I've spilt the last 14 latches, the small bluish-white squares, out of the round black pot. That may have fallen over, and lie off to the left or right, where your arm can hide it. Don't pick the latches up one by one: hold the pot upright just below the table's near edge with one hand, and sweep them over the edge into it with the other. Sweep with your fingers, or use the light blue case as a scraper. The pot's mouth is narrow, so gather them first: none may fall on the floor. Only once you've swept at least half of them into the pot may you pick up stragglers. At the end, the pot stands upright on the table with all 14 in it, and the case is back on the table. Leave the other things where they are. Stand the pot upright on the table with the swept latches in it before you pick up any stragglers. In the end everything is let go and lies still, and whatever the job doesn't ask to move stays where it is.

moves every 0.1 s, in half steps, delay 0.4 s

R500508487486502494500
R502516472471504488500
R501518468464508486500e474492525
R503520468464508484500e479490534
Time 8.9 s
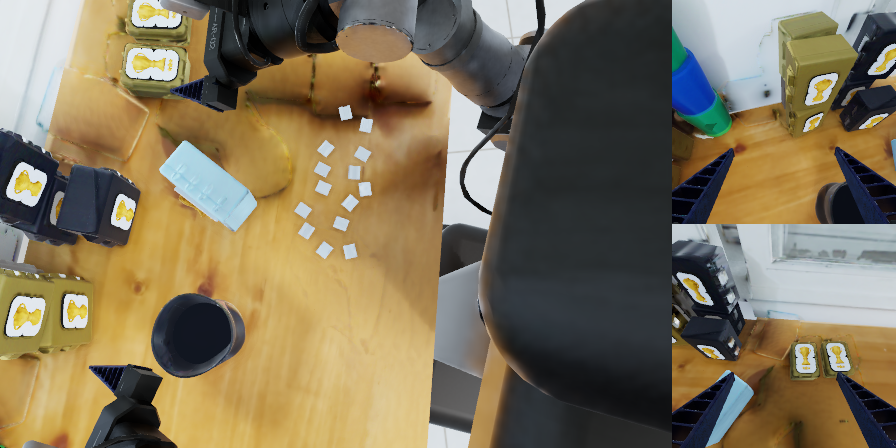C581 R454663329418557508508498600104e558659313 L428663226425557535541498591103e529660186

R505522469468508483500
R503522468468512484500
R504522465468514484500e487494512
R506520465468514484500e492494523
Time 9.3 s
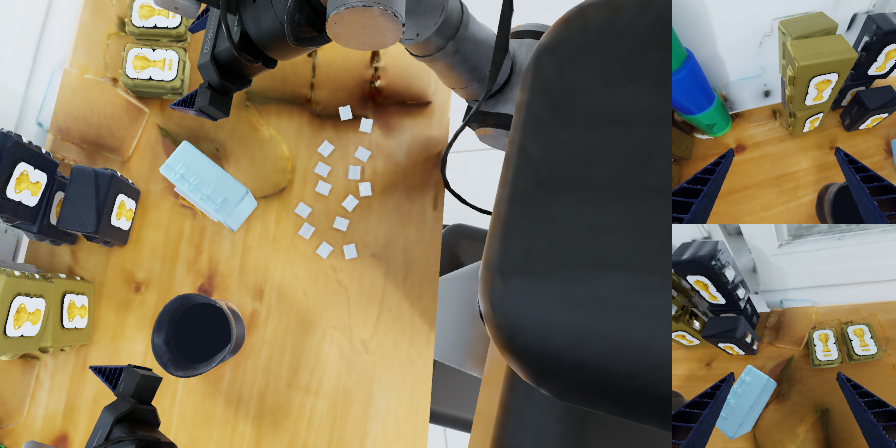C581 R454666323424565498513518597104e554658314 L428663226425557535541498591103e529660186

R509522466470512484500
R507520460468514483500
R507518460468516483500e492498502
R507516460470516484500e500496513
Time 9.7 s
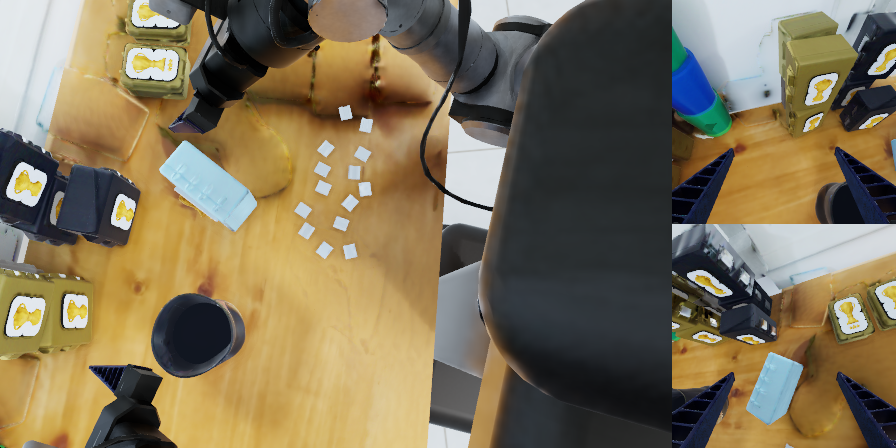C581 R455670317431571488525539589104e550657316 L428663226425557535541498591103e529660186

R510520464474516483500
R511518459471518481500
R508516456470518482500e499500498
R508514458472520483500e504500507
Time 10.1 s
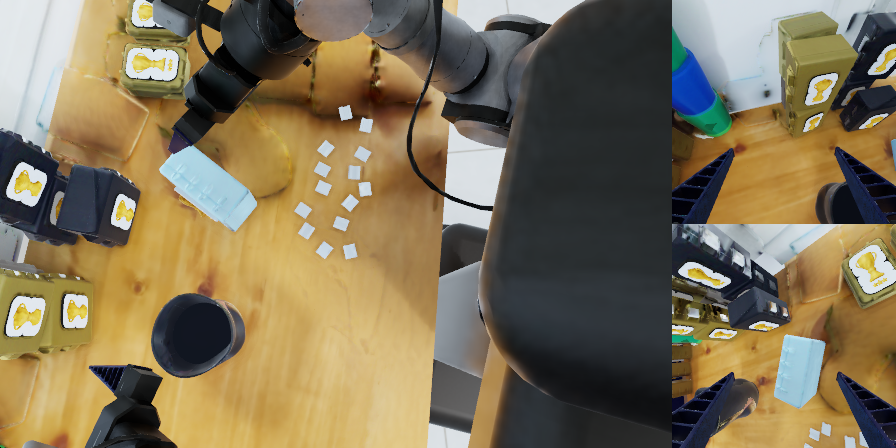C581 R457674308438575479540554574104e548657316 L428663226425557535541498591103e529660186

R511516459474520483500
R511514453471518481500
R511514455471520481500e505502494
R510512455473520481500e510502505
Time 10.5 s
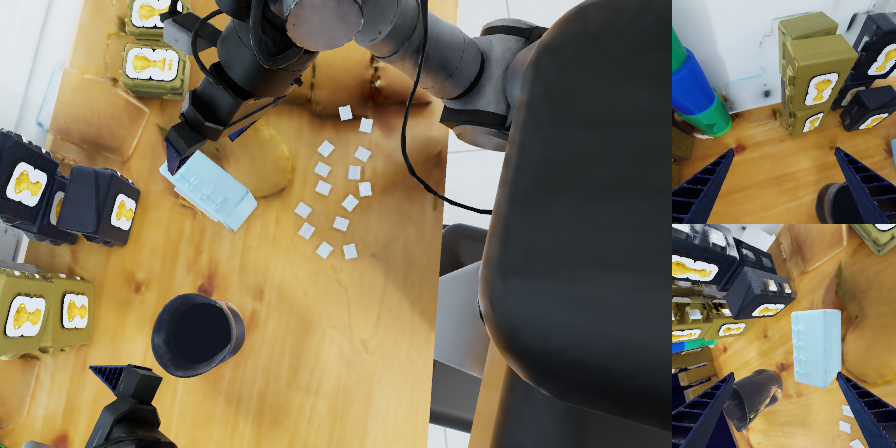C581 R459677300444578470556562555104e547657314 L428663226425557535541498591103e529660186

R512512457475520480500
R509510453474520483500
R509510453473520481500e512504490
R508510456473522481500e513502502
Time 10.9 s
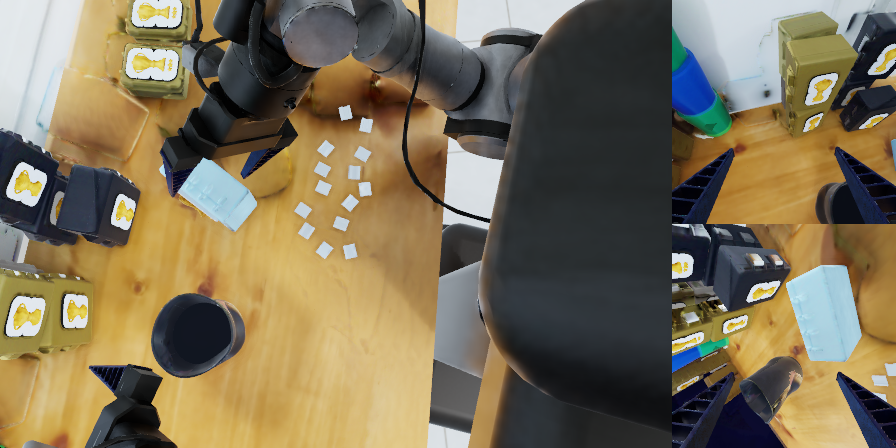C581 R461679291449578463571562533104e548657312 L428663226425557535541498591103e529660186

R510510457476520482500
R511508455475522480500
R507508454475522480500e511504488
R507508454475522480500e515502500
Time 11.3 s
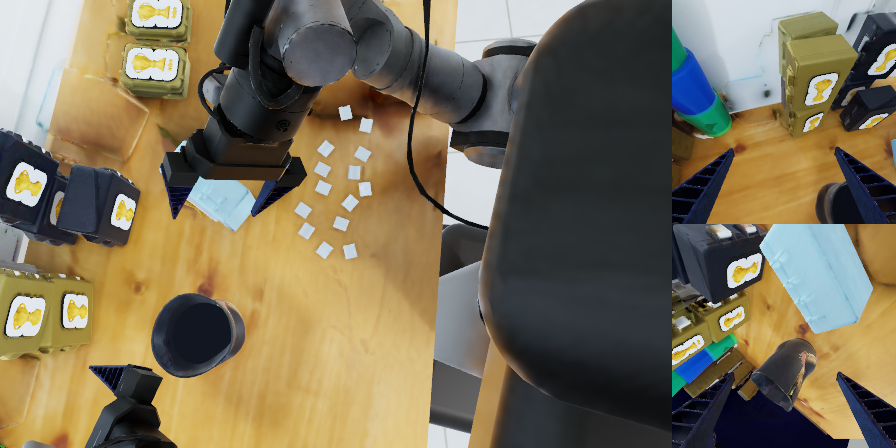C581 R462681282453576455583556509104e549658309 L428663226425557535541498591103e529660186

R508510458477522480500
R508506456475522480500
R504506459475522480500e513502500
R504508463477520480500e512502507
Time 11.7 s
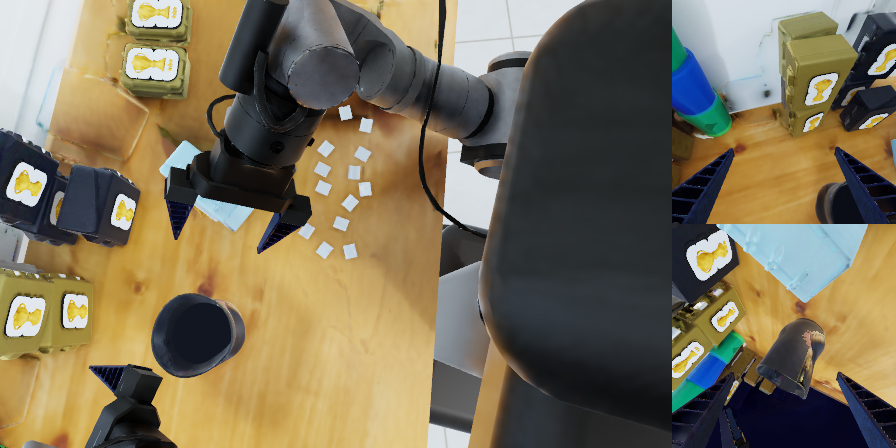C581 R464682273456574449589543486104e552659306 L428663226425557535541498591103e529660186

R504508478488512487500
R503508482488510489500
R499506482486514488500e508500512
R499506482488514489500e509500522
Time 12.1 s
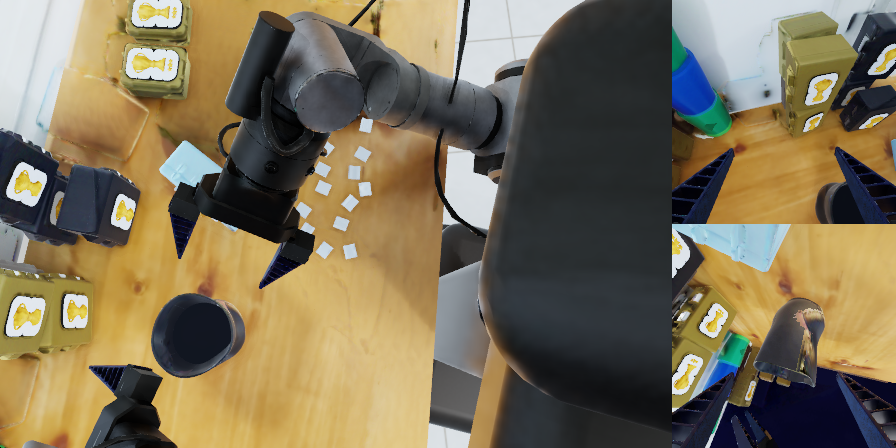C581 R465683264457571443590526464104e555659304 L428663226425557535541498591103e529660186

R503508489493506492500
R501506489491506492500
R497508490491510490500
R497508489489512491500e506498527
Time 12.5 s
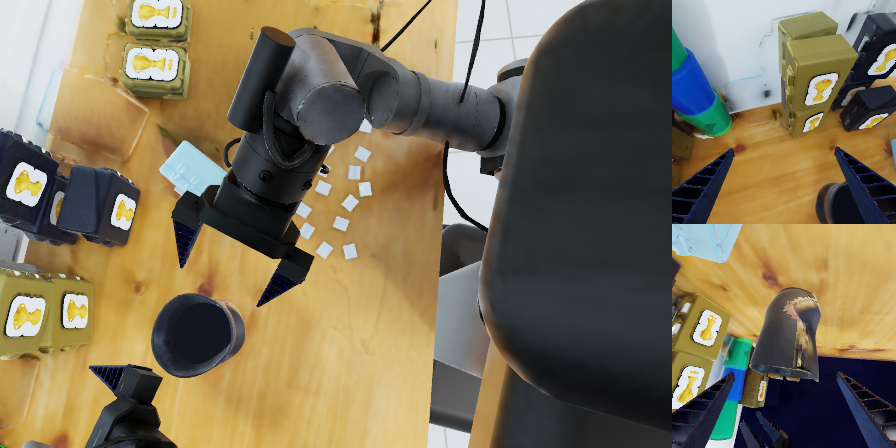C581 R464684260458569441588514454104e556659305 L428663226425557535541498591103e529660186

R497508490489512491500e505498538
R501510496496506493500
R500502494
Re497498511
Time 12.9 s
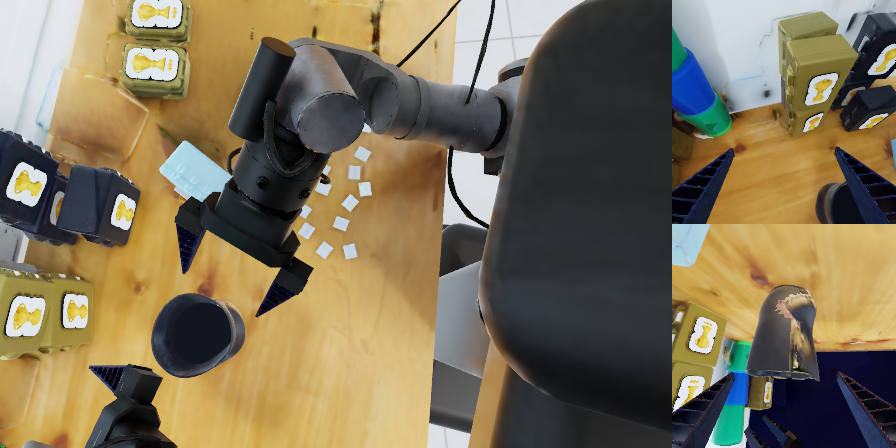C581 R464685258458567439585505448104e557659306 L428663226425557535541498591103e529660186

Re500498513
hold
hold
hold
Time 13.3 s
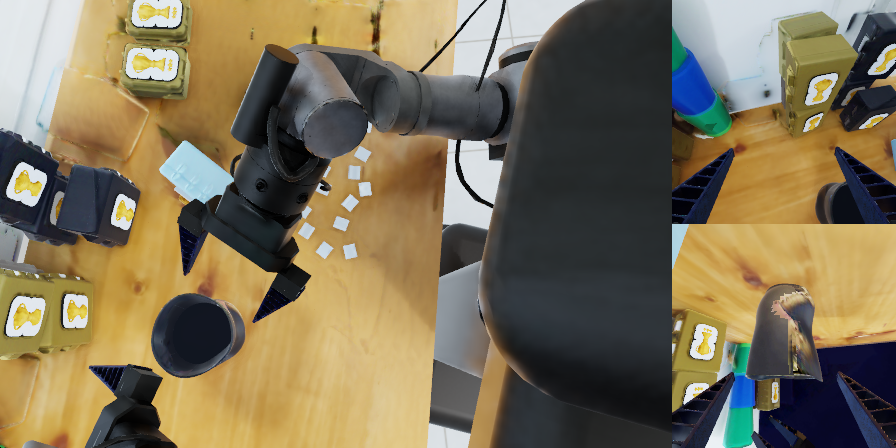C581 R464686257458567438583500444104e557659310 L428663226425557535541498591103e529660186

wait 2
R485520484
R471540465
R483530472
R486526475e483494526
R477532471e474492531
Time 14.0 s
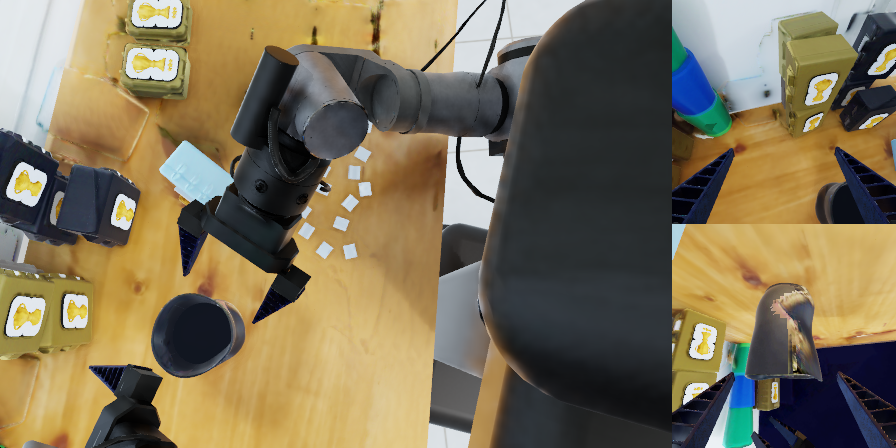C581 R463687256458567439583501444104e557659311 L428663226425557535541498591103e529660186

R483538470
R486530475
R487526477e478494511
R484526475e475492520
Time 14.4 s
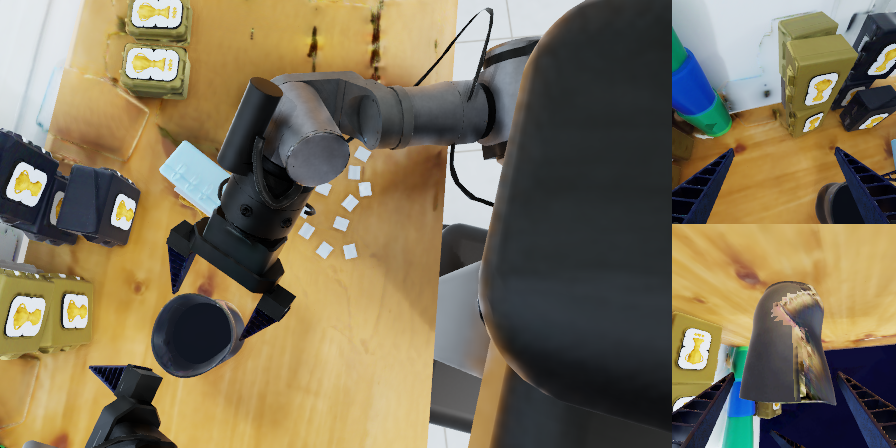C581 R458693251457566438582500443104e553659311 L428663226425557535541498591103e529660186

R494518487
R501506496499500498460
R501502502500500500460e497498511
R500502500500500500460e497498509
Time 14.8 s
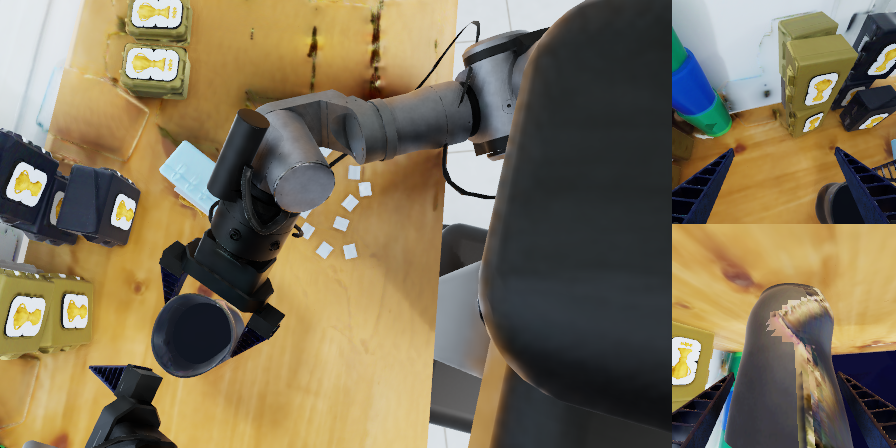C581 R455699245458566438583500444104e549658312 L428663226425557535541498591103e529660186

R500500500500500500460
R501502502500500500460
R501472502
R500440500
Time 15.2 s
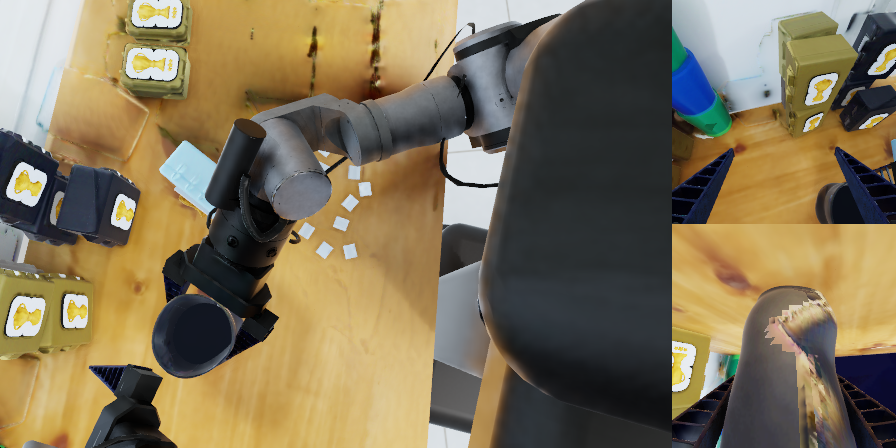C581 R455700244458566438583500444091e547657314 L428663226425557535541498591103e529660186

R495448497
R493476498e489494518
R498496501e493494517
R499496498
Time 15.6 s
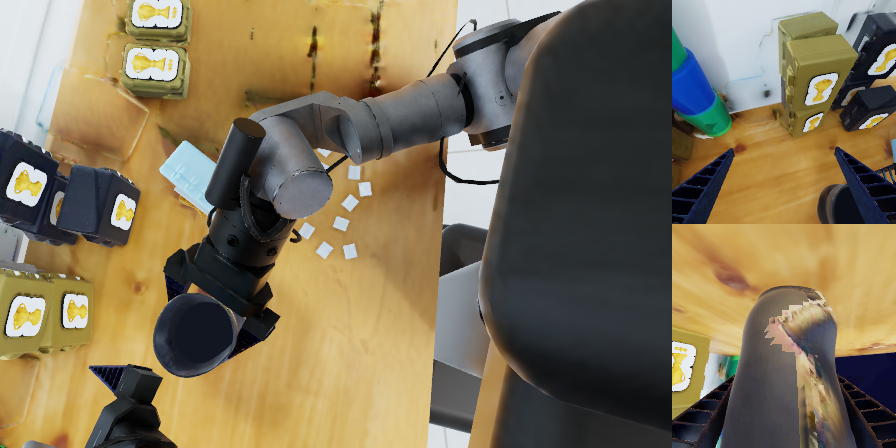C581 R455698245459567439583499444091e547657315 L428663226425557535541498591103e529660186

R499496496
R499494498
R499496498
hold
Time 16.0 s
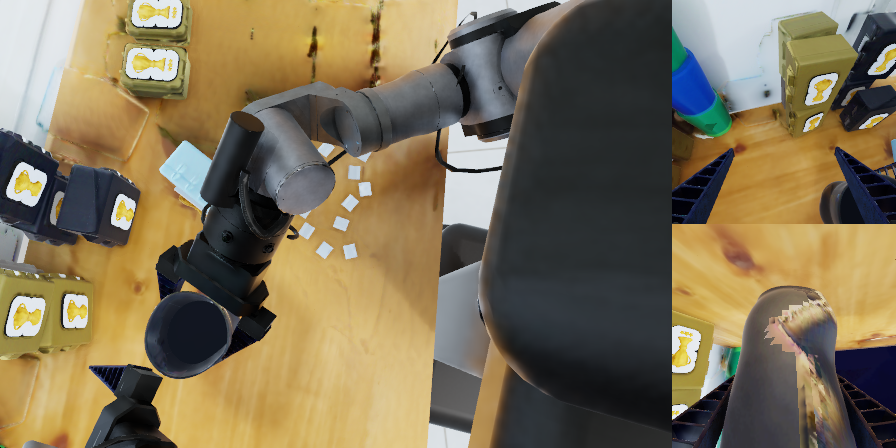C581 R455693245458567439583500444091e545656317 L428663226425557535541498591103e529660186

hold
hold
hold
R524488511492498502490 L503502516499502496500
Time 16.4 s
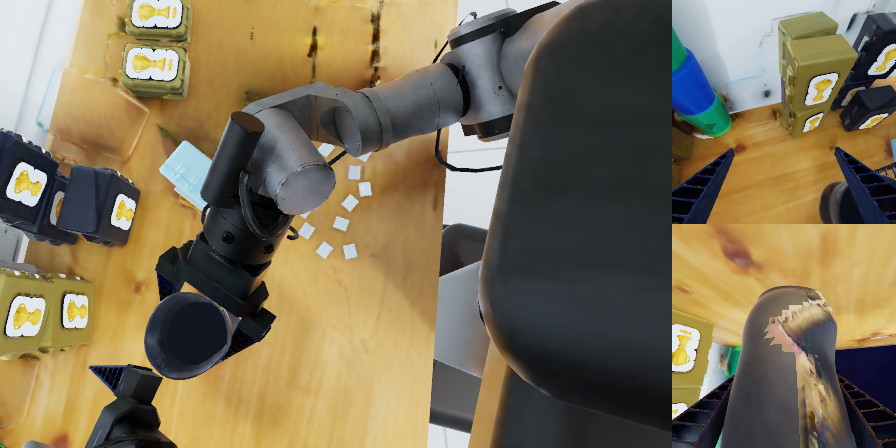C581 R455693244458567438583500444091e546656318 L428663226425557535541498591103e528660186

R549476525482496503490 L504504534496504495500
R553480532482498503490 L504502541496506495500e466492483
R552486534488500502490 L503502539498506494500e460488470
R558490535490500501490e564492539 L504504534494506495500
R562492540489500499490e568488538 L505504538496504495500
R541496525 L503502524e467488481
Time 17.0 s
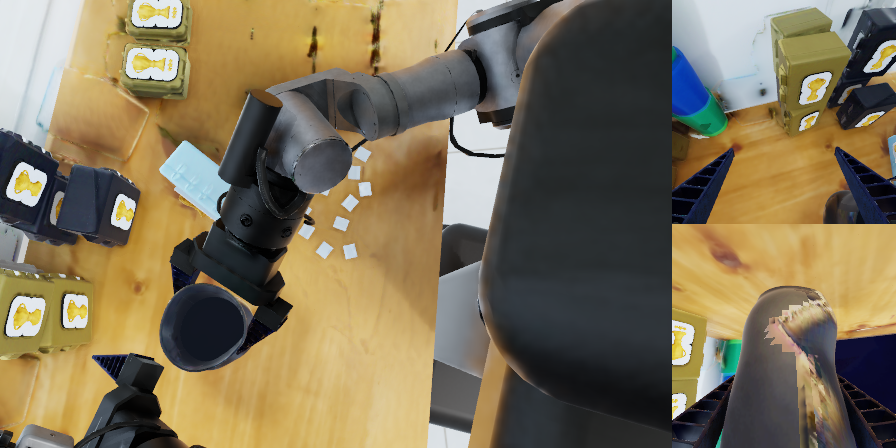C581 R461690247459561432584497446091e552656322 L429664230427559535542498591103e526660187

R539496526496502499490 L504500526499504496500e464484471
R553494532494500500490 L505500530495506497500
R565500541493500498490 L508498539497506497500
R537500526 L503500524e473490493
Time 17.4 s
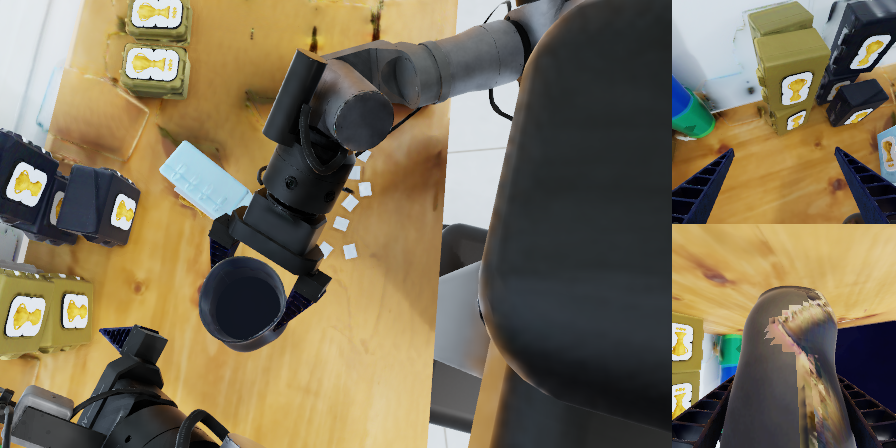C581 R472688254459555427584493447091e565654329 L430664237430562536544498590103e520658185

R539500526498502499490 L503500524499502496495e471486488
R553496530496502499490 L505500530497504497495
R564502539495502497490 L510500539
R539500526 L505500524
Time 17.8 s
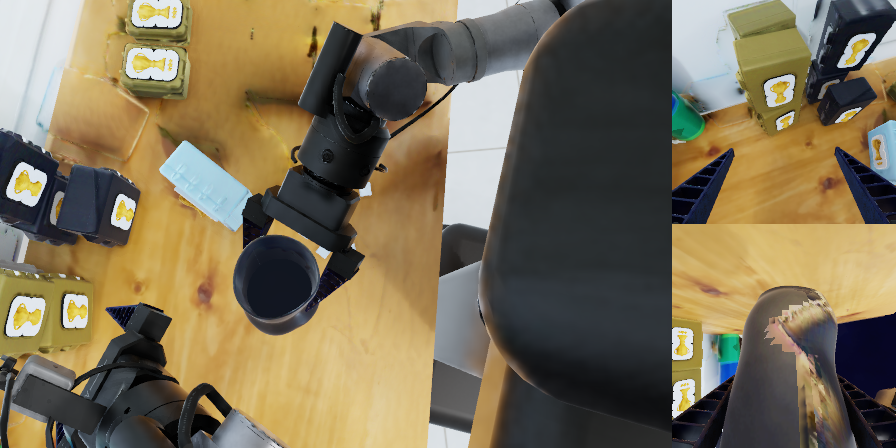C581 R482687259460552425584490447091e576651333 L431664243433564537547498588103e514656184

R539502526497502497490 L507502525499502498500e477488494
R553498530 L509502529499504496500e471486494
R566504541497502497490e565470493 L511502536497506497500
R541502525e543482489 L505500524
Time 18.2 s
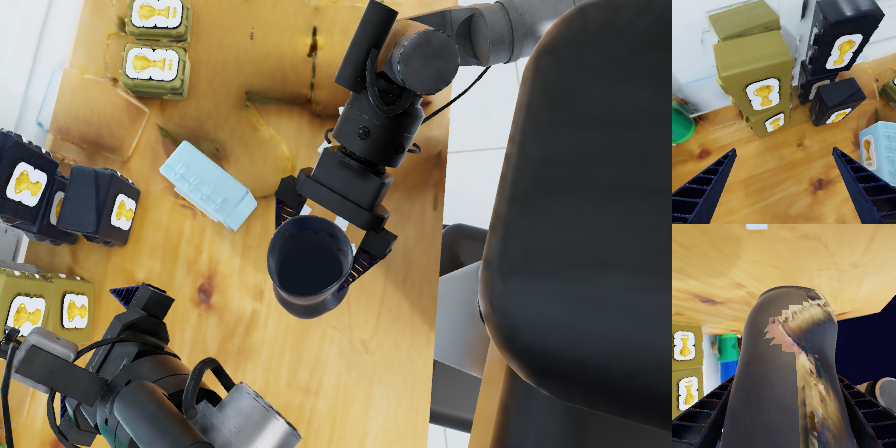C581 R492686265459550424584488447091e586647335 L432664248434566537548499588099e510654184

R539504526497504497490 L507502525
R553502530495502497490 L509504529499502498500e484492501
R568508538496502495490 L513504536e477488501
R542506527 L506500519
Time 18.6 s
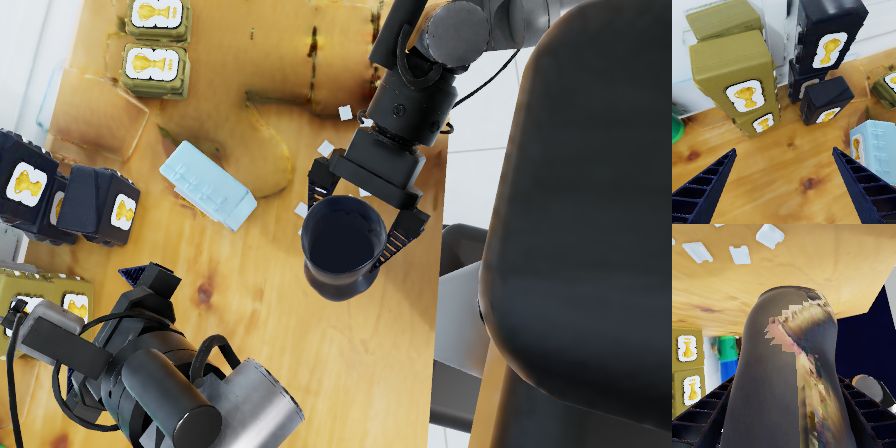C581 R502686271460549423584485447091e596642336 L434664254437567538550498587099e506653185

R543508527499502496490 L508504520500504500500
R555506531497502497490 L511506528
R568512538498504492490 L513506536500504500500
R543510525498504494490 L509504522e483490499
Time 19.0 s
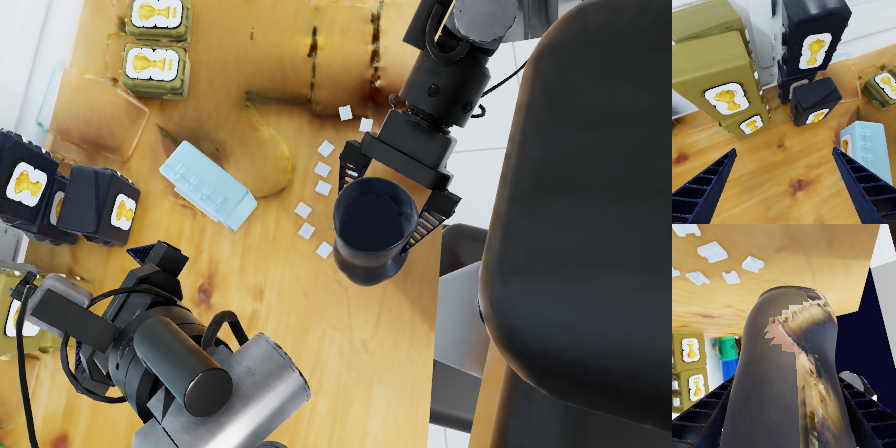C581 R512686276459547422583483446091e605637335 L436665260438568539551497586099e503652187

R543510525 L508506520500502500495e482488495
R555510531497504497490 L512508526500502500495
R568516538498506494490 L516508533
R545512524499504496490 L509504522500502500500
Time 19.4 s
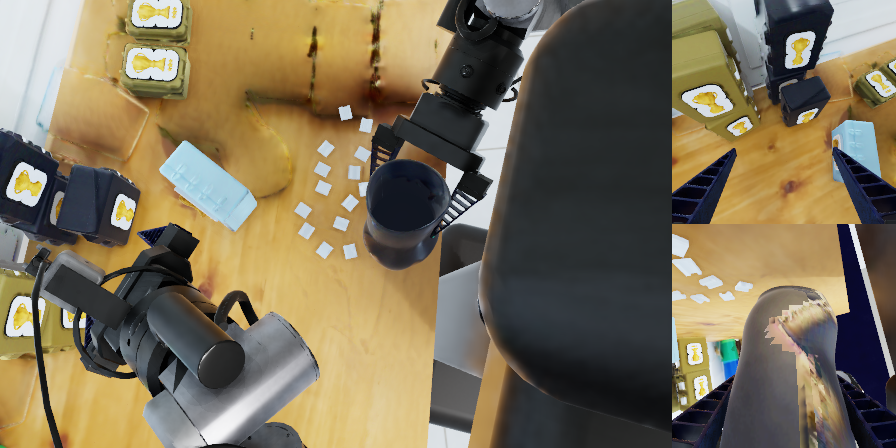C581 R522687282459547422581480445091e611631333 L438666265439568540553497585099e502652189

R542512523499506496490 L509506522500504500500e489492499
R554514528499506496490 L512512526e489492499
R569522534500508492490 L517514530501504502500
R542514523500506494490 L510508520
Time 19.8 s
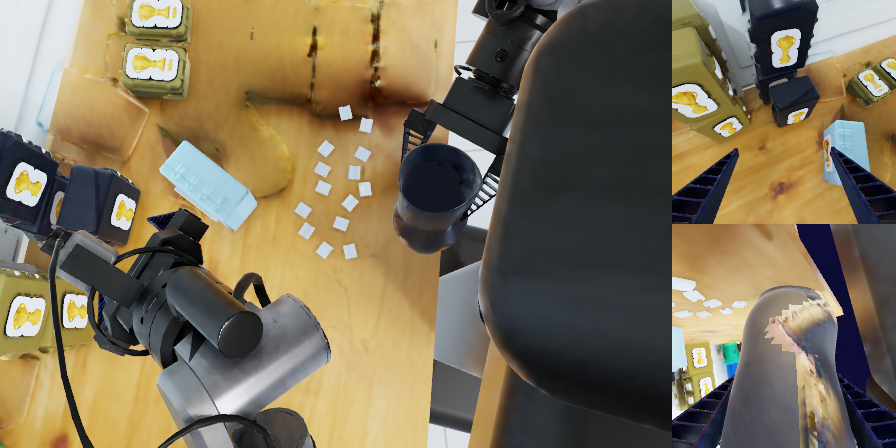C581 R532689288458546422580478444091e617626331 L440667270439568541554497584094e501651190

R542520521501506496490 L512510519
R551526524503508497490 L515516523500502500500e495496504
R566534530504512493490e517492468 L519520530e492496502
R541520519501508496490e511498476 L509512516
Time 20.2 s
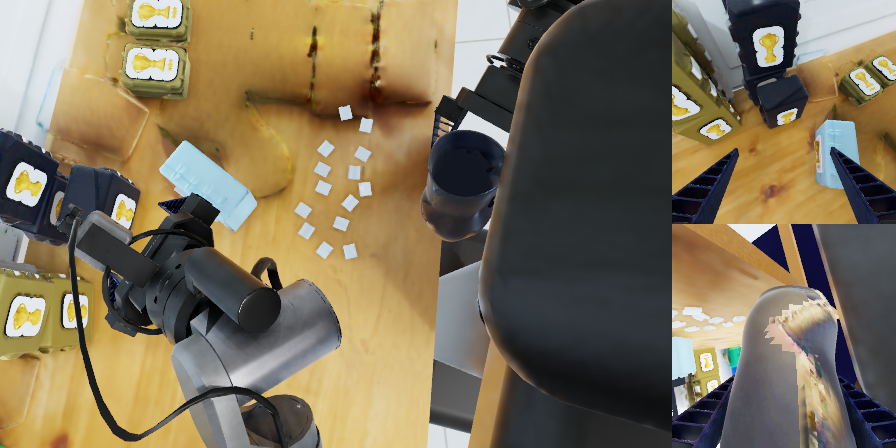C581 R542692293456547423577476441091e621622328 L443669275440567543555497583094e499650191

R534534515503510497490 L510510518501502502500
R536548516507514496490 L513514523
R546560520508518493490 L521522527502504501500
R531536512505510496490 L513516515e493496498
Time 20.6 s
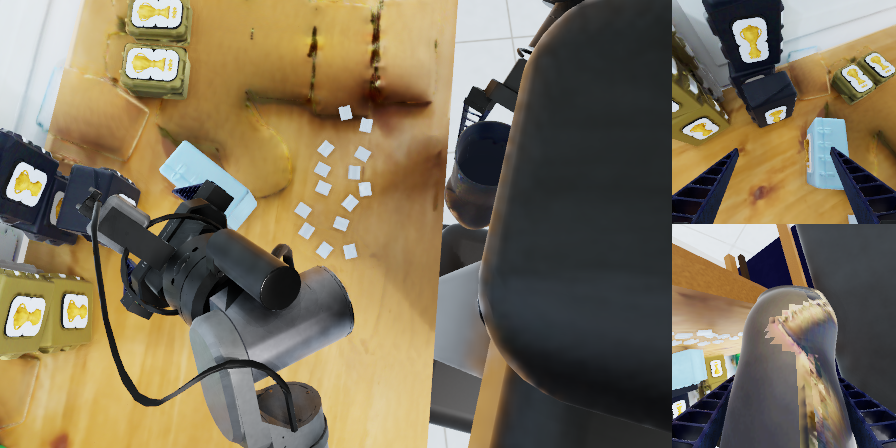C581 R552696297454550427573475437091e623620323 L445672279440567543556497583094e499650193

R517544507508510498490 L512518513500502500495e489494497
R511562507512514498490 L512518519499502502495
R514574504513518496490 L518524524
R511544501508512498490 L513516515
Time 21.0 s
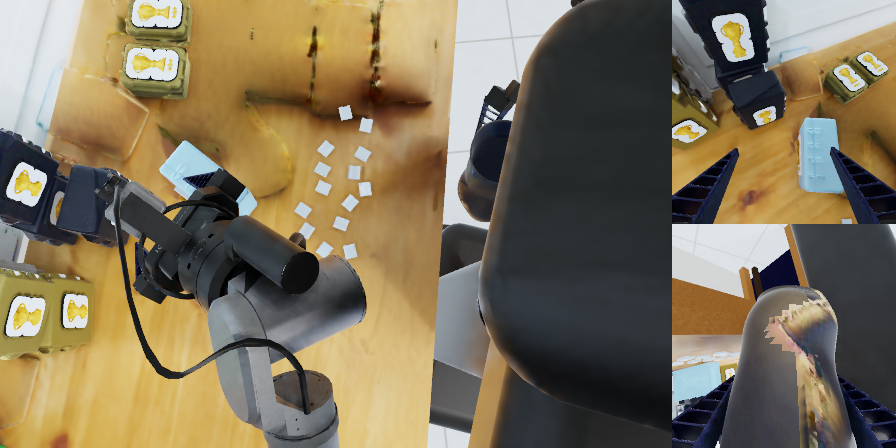C581 R558705300448554433567477429091e624621318 L448675283440566545558496582094e500651194

R502544499506510500490 L512518513501502502500e495498497
R494562502511514501490 L513522517e496496499
R493574498515516500490 L516526520499504502500
R499546496508510500490 L510516514
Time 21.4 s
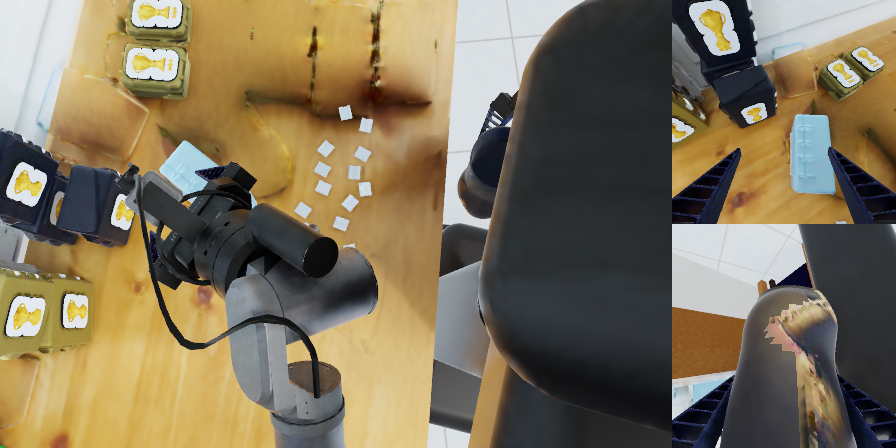C581 R560717302443560443560482422091e623625313 L451678287440565546559497581090e500650195

R497546497506510500490 L508518514501502502500
R492562500511512501490 L509524516501502504500
R487568498513514500490 L515532516e499498502
R492544500509510502490 L511522509501502502500e491494498
